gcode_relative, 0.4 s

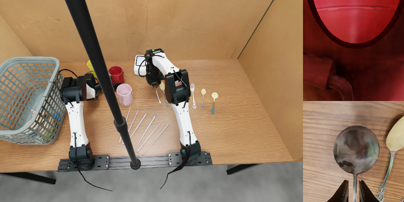R 436 -101 79, -3 -1 -100, 24 -97 0, 11. L 541 156 31, 57 -81 -15, -82 -58 2, 89. Camera -181 -49 852, 55 -3 -84, -4 -100 1

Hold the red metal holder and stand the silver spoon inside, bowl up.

T1 G91 G1 X0.6 Y0.6 Z0.2 A0.1 B-0.2 C0.1 S4.9
T2 G91 G1 X0.0 Y0.0 Z0.0 A0.0 B0.0 C0.0 S84.0
